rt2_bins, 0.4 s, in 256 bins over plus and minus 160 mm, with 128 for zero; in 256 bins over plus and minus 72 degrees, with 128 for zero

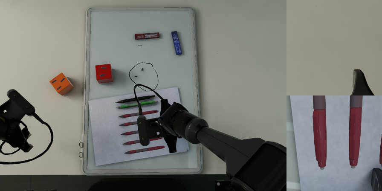R 219 -102 34, -1 0 -100, 99 11 -1, 2. L 223 324 124, -1 -1 -100, -69 -73 1, 40. Camera 164 -17 865, 19 -2 -98, -4 -100 1

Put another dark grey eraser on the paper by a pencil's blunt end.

0 128 128 128 128 128 128 214 128 128 128 128 128 128 154
